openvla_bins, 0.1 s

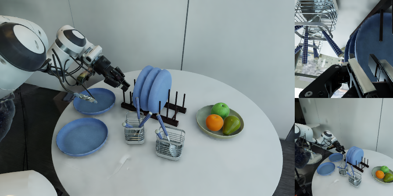R -95 -49 959, 73 66 18, 20 -45 87, 30. Camera 710, 0 -80 -60

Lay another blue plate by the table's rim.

128 128 128 128 128 128 88
